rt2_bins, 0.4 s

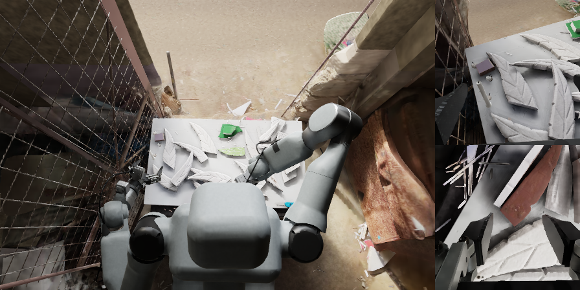R 208 -68 63, -13 20 -97, 84 55 0, 52. L 298 323 216, 78 -24 -58, -28 -96 2, 100. Camera 6 13 1389, 31 2 -95, 3 -100 -1

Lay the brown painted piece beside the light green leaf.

0 126 128 128 128 128 130 120 128 128 128 128 128 128 0
